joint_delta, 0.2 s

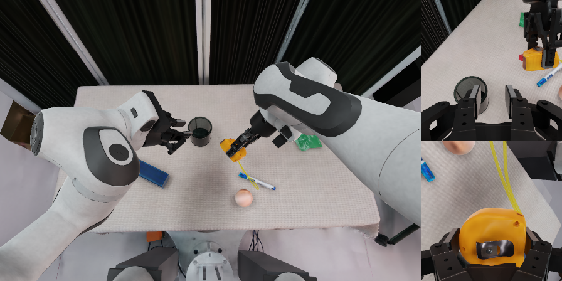R joints 6 8 3 -129 37 112 82, 427 -52 182, -37 51 -78, -53 57 63, 65. L joints -21 -26 11 -157 -59 150 50, 443 107 285, 37 -58 -73, -84 -54 0, 28. Camera 199 35 847, 36 -1 -93, 4 -100 3

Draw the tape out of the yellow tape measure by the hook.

R505552508567533468551460 L451562515527396538568499
